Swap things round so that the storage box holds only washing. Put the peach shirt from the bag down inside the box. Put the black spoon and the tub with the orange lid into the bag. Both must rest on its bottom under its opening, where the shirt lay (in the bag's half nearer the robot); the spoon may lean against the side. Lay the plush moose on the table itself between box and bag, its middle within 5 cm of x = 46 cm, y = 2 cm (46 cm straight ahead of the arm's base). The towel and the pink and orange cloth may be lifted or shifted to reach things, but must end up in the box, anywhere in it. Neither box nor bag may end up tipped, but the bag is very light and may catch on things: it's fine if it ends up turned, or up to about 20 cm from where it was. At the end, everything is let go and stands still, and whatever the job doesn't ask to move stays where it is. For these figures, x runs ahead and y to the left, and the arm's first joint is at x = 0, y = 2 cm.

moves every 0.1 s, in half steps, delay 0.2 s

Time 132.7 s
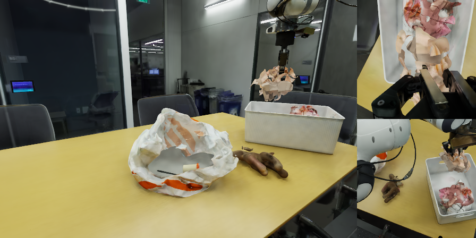C515 R620508483505600506459507409025e625433359

R496498497
R496500497
R496500497
hold
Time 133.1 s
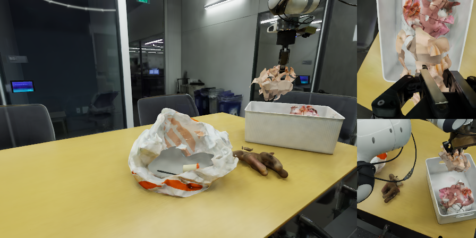C515 R619508483503600505461506408025e625433359

hold
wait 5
R500530491501498497490
R501560484503494496490
R504580480503492496490
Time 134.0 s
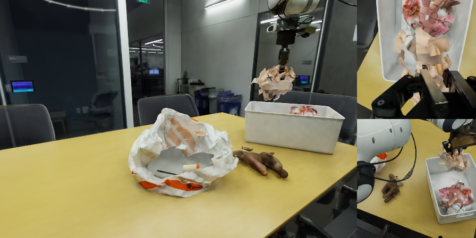C515 R619508483502600505461506408025e625433359

R506592480505490496490
R508594479506490495490
R510588480506492495490
R512588483506492495490
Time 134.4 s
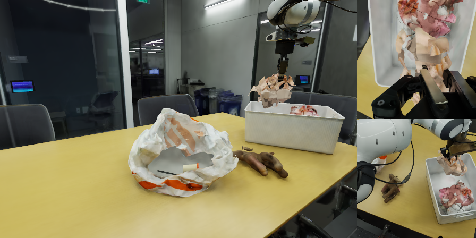C515 R618519481502600505463505407025e625433359

R512588488506494493490
R512586492506494493490
R510590498506494495490
R508590503506494495490
